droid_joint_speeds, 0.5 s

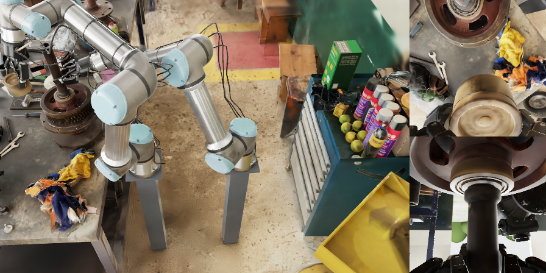R joints 140 -62 95 -190 -42 -18, 223 551 351, -16 95 -26, -99 -17 0, 42. L joints 139 -106 88 -75 -71 -83, 78 642 454, -21 25 -95, -74 -67 -1, 86. Camera -1021 39 1317, 67 -6 -74, -9 -100 1

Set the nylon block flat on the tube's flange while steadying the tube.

[0.00, 0.00, 0.00, 0.00, 0.00, 0.00, 0.99, -0.36, 0.27, -0.72, 0.72, 0.01, -0.75, 0.48]
